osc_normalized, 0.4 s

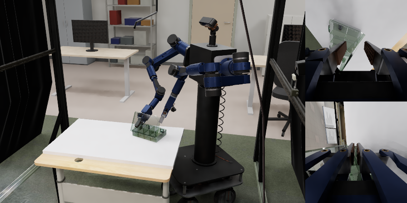R 455 -78 39, 72 61 -34, -22 -27 -94, 5. L 356 131 153, 34 -21 -92, 51 86 0, 40. Camera 980 1676 882, -32 -88 -34, -94 34 0

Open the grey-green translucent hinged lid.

[0.000, 0.000, 0.000, 0.000, 0.000, 0.000, 1.00, 0.092, 0.055, 0.042, 0.000, 0.000, 0.000, -0.05]
